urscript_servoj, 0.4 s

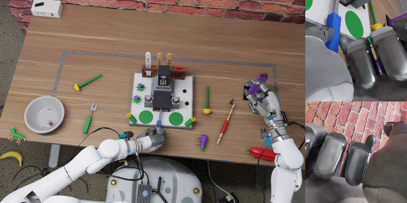R joints -76 -23 28 -116 35 -12 30, 505 -296 319, 37 90 24, -90 28 34, 22, tips -23 -148 238, -20 -175 238, -2 -142 143, 18 -144 136, 36 -150 126. L joints 60 51 36 -130 149 -26 14, 407 9 50, 90 -12 -42, -12 -99 2, 12, tips -41 153 228, -42 173 229, -14 143 136, 7 145 130, 26 152 122. Camera -9 -10 1352, 38 4 -92, 10 -100 0
servoj([-1.3328, -0.4050, 0.4873, -2.0239, 0.6099, -0.2075, 0.5290]) # right
rq_move(197) # right
set_thumb([-0.023, -0.148, 0.238]) # right
set_index([-0.020, -0.175, 0.238]) # right
set_middle([-0.002, -0.142, 0.143]) # right
set_ring([0.018, -0.144, 0.136]) # right
set_little([0.036, -0.150, 0.126]) # right
servoj([1.0494, 0.8840, 0.6362, -2.2724, 2.6027, -0.4562, 0.2364]) # left
rq_move(222) # left
set_thumb([-0.041, 0.153, 0.228]) # left
set_index([-0.042, 0.173, 0.229]) # left
set_middle([-0.014, 0.143, 0.136]) # left
set_ring([0.007, 0.145, 0.130]) # left
set_little([0.026, 0.152, 0.122]) # left

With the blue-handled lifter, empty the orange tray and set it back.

rq_move(191) # right
servoj([1.0384, 0.8794, 0.6312, -2.2766, 2.5804, -0.4797, 0.2386]) # left
rq_move(255) # left
set_thumb([-0.041, 0.152, 0.228]) # left
